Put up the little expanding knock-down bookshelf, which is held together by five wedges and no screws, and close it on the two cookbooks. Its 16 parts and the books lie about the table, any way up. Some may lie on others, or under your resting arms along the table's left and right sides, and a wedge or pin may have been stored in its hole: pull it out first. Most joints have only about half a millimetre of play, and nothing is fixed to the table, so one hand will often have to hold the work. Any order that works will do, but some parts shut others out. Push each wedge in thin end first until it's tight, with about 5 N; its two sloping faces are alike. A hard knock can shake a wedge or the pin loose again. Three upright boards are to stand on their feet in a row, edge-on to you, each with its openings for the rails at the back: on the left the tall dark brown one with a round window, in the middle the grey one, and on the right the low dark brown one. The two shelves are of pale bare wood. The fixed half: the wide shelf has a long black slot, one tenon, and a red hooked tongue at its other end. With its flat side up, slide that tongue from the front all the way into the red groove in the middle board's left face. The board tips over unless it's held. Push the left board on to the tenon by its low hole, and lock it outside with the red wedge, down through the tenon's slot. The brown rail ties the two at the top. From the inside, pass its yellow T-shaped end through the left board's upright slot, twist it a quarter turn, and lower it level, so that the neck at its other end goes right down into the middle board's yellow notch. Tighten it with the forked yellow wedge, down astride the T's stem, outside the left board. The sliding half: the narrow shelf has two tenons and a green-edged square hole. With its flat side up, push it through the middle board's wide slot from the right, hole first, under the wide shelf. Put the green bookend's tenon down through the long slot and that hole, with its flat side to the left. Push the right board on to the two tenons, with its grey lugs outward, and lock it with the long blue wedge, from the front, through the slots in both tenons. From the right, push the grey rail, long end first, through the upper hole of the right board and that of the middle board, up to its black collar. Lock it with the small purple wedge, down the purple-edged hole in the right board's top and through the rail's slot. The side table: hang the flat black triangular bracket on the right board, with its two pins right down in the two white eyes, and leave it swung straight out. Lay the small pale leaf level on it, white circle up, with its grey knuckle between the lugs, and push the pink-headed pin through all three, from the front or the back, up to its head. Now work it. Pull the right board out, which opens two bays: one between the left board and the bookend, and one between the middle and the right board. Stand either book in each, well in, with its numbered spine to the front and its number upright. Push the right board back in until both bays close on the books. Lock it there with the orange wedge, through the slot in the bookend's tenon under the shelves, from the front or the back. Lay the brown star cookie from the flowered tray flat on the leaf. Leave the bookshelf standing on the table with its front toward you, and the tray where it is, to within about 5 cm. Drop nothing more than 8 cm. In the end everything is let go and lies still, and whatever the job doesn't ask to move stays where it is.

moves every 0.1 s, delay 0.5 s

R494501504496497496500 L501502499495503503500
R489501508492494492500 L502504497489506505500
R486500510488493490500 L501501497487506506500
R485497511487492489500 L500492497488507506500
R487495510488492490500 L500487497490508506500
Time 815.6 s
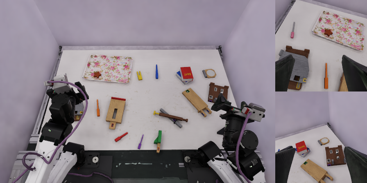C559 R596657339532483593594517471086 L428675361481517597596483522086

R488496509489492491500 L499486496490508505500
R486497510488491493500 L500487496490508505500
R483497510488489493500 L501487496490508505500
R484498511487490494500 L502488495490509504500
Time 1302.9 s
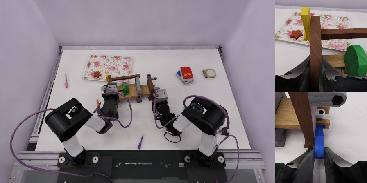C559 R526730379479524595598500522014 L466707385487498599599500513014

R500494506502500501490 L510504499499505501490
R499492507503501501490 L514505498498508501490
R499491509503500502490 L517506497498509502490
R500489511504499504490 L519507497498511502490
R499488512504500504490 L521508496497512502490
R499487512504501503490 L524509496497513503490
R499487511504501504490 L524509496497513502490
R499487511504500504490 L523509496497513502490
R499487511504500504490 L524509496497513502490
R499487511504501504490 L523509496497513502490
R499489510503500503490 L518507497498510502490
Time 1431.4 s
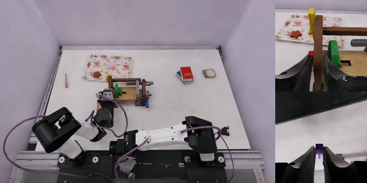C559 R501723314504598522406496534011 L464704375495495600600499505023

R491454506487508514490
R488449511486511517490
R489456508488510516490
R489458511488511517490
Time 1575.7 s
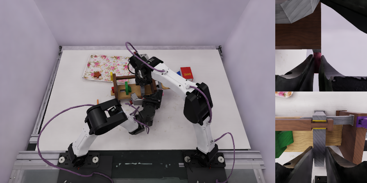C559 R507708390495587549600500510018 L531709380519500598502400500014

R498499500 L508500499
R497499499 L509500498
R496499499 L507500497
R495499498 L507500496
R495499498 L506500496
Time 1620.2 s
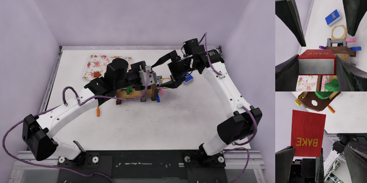C559 R524668373437573526546562437085 L514662371582529549524561424062

R521513530523480492500 L500510497492501504490
R523514533524481491500 L500519495484501508490
R525514535525482491500 L504520496480501509490
R527514538525483490500 L508521498478502510490
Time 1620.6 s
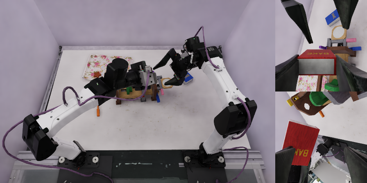C559 R528674378436573524561567457085 L514662371582529549524561424062

R520509530520487492500 L505521497481501508490
R521509531519488490500 L505521497480502508490
R523510531519488489500 L504519497480502507490
R523508529517490489500 L505514499482502505490
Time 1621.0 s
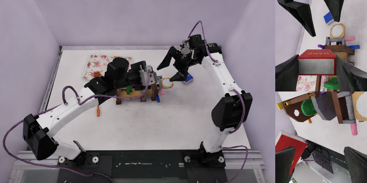C559 R535681387438574526573567483085 L515662371581534547522558421062

R529513532517491487500 L505515500481501505490
R531516533517491486500 L503517499480501506490
R527513530516492487500 L503515499481501505490
R530516532516492485500 L503517499481501505490
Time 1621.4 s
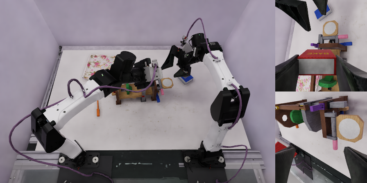C559 R540685394439574529577563500085 L517665372579544542517550415062

R533517532516491484500 L501521498479500506490
R530514531515492485500 L501519497481500505490
R533518531514492484500 L501521497480500505490
R535520531514491483500 L499523495479500506490
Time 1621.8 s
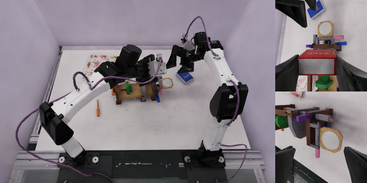C559 R547690401443576533582555515085 L520665374578551536515541410062

R531518528513492484500 L499520494480500505490
R533521529512491483500 L498522494480500505490
R534523529512490482500 L497524492478499505490
R530521527511491483500 L497522492480499505490
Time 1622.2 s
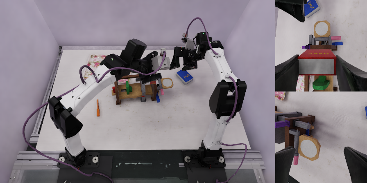C559 R554697408449578537586543528085 L522667376576557530513532406062

R530525525509491483500 L498523495480499504490
R528525523507492484500 L498523495481499504490
R525525521506493486500 L498522496482499504490
R521524518505494488500 L496522496484499503490
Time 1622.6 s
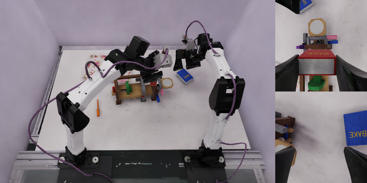C559 R562704413456581539588529539085 L524670377574562524512522403062

R516519516505495489500 L494522494486499503490
R513514513505496491500 L493520492487499502490
R510514511503497492500 L494520492488499502490
R508515508502498494500 L494522492488499502490
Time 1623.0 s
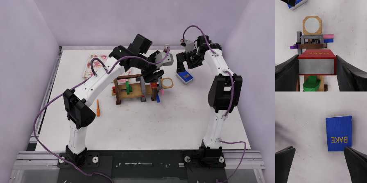C559 R568713418463584540586515548085 L525674379572567518512513402062

R507517506500499494500 L495523493489499502490
R506516504500499495500 L495521494489499502490
R505516503500499495500 L496518495490499501490
R504516503500499495500 L496516495490499501490
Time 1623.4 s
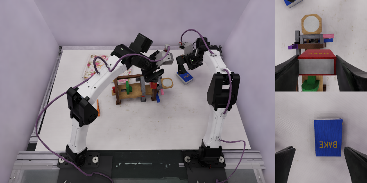C559 R571718422467585541584507554085 L525676380572568516513510401062

R503514502499499496500 L496516495490499501490
R503513501499500496500 L496517494490500501490
R503511500499500497500 L496517493490500501490
R502508500 L497517493490500501490
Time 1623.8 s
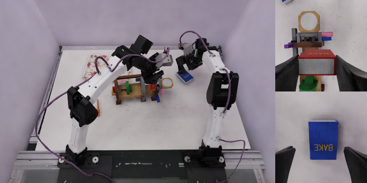C559 R573721423469586541583503555085 L524680380570569515513507401062

R502507499 L496516493490500501490
R501507499 L497515493491500501490
R502506498 L497514494491499501490
R501505499 L497512494493499502490
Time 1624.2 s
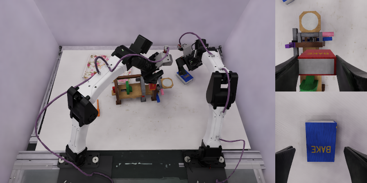C559 R573723424471586541583501556085 L524679380571569515513507401062

R501504499 L499508495495500502490
R500502500 L498504496497500501490
L498501497
L499499498
